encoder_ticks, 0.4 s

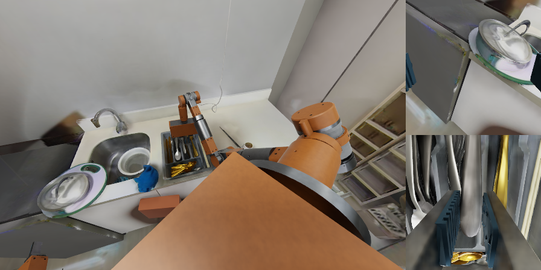R joints 135 -91 -77 -83 -12 124 16, 494 -349 116, 3 0 -100, -53 -85 -1, 16. L joints -66 -94 101 -131 15 40 -24, 467 383 146, 93 -1 -36, 9 -96 27, 88. Torso joints 310. Base. Head -45 48. Camera 41 -42 755, 48 -47 -74, -71 -71 -1
3580,1017,1175,1107,1915,3462,2231,16,1294,976,3192,554,2220,2502,1777,88,310,0,0,2048,1535,2594

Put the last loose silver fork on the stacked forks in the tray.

3542,1002,1158,1149,1918,3373,2229,0,1294,976,3192,554,2220,2502,1777,88,310,0,0,2050,1536,2594
